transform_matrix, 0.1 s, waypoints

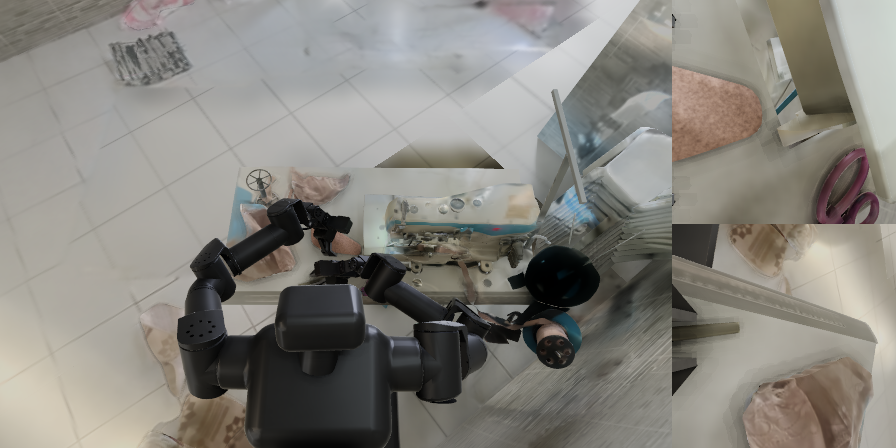R 276 50 20, -5 72 -70, 99 14 8, 26. L 411 -37 12, -20 -51 -84, -93 37 -1, 102. Camera -26 -41 1274, 37 2 -93, 1 -100 -2
right matrix: -0.150 0.987 -0.048 0.276 0.683 0.139 0.717 0.050 0.715 0.075 -0.695 0.020; gripper: 0.026
left matrix: -0.310 -0.930 -0.196 0.411 -0.778 0.367 -0.510 -0.037 0.547 -0.006 -0.837 0.012; gripper: 0.102

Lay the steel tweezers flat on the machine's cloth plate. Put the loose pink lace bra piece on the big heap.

right matrix: -0.149 0.988 -0.047 0.276 0.685 0.138 0.715 0.049 0.713 0.075 -0.697 0.020; gripper: 0.000
left matrix: -0.310 -0.930 -0.196 0.411 -0.778 0.367 -0.510 -0.037 0.546 -0.006 -0.838 0.012; gripper: 0.062
